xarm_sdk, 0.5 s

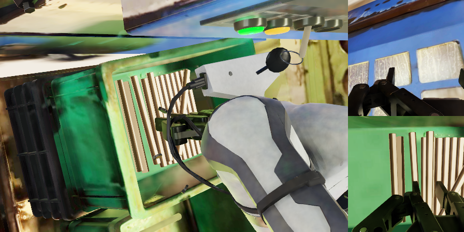R 534 -478 151, 16 4 -99, 48 -87 4, 29. L 352 264 409, 49 -2 -87, 0 100 -3, 88. Camera 292 91 817, 28 -63 -73, 16 -71 68
right.set_servo_cartesian([534.0, -478.4, 151.1, 177.5, -9.2, 29.4])
right.set_gripper_position(276)
left.set_servo_cartesian([351.8, 264.0, 408.8, -178.1, 29.6, -178.9])
left.set_gripper_position(844)

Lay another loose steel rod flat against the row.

right.set_servo_cartesian([543.8, -485.1, 142.0, 178.2, -9.9, 30.9])
right.set_gripper_position(281)
left.set_gripper_position(850)
